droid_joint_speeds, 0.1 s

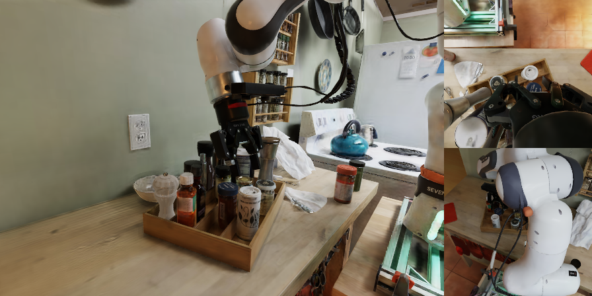R joints 22 12 18 -119 12 114 36, 343 362 160, -39 1 -92, 4 100 0, 68. Camera 59 753 327, 66 -71 -24, -73 -69 3

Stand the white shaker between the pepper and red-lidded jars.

[0.01, 0.01, 0.00, 0.00, 0.00, 0.01, 0.01, 0.24]
